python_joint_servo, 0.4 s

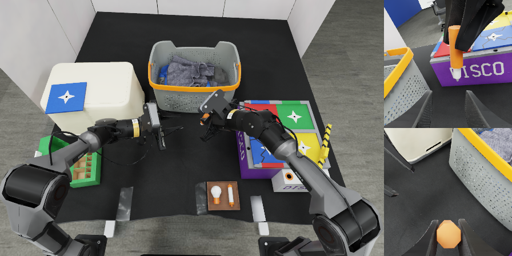R joints 26 92 -77 19 37 -38, 380 -63 252, 50 51 -70, 77 -62 10, 18. L joints -13 105 -60 80 -56 -34, 376 27 232, 32 -92 -24, -91 -23 -33, 30. Camera -4 -7 857, 50 -2 -87, 1 -100 2
right.servo_j([0.461, 1.611, -1.340, 0.335, 0.641, -0.659])
right.gripper.move(0.018)
left.servo_j([-0.230, 1.825, -1.055, 1.393, -0.974, -0.585])
left.gripper.move(0.030)

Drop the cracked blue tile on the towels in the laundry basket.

right.servo_j([0.226, 1.447, -1.187, 0.124, 0.746, -0.271])
right.gripper.move(0.000)
left.servo_j([-0.452, 2.108, -1.269, 1.097, -1.005, 0.192])
left.gripper.move(0.028)
